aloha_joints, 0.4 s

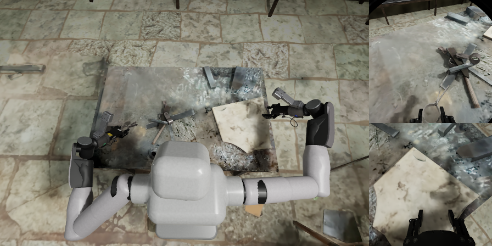R joints 19 75 -9 -77 20 25 79, 439 -437 165, 34 46 -82, 81 -59 0, 52. L joints 47 45 -44 -122 -30 41 -47, 335 365 117, 61 -38 -70, -50 -86 3, 36. Camera -44 -2 1134, 38 2 -92, 3 -100 -1
[0.823, 0.778, -0.773, -2.127, -0.531, 0.708, -0.816, 0.52, 0.323, 1.303, -0.150, -1.352, 0.342, 0.437, 1.383, 0.74]

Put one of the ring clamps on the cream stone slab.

[0.567, 0.772, -0.442, -2.334, -0.612, 0.948, -0.545, 0.32, 0.323, 1.303, -0.150, -1.352, 0.342, 0.437, 1.383, 0.74]
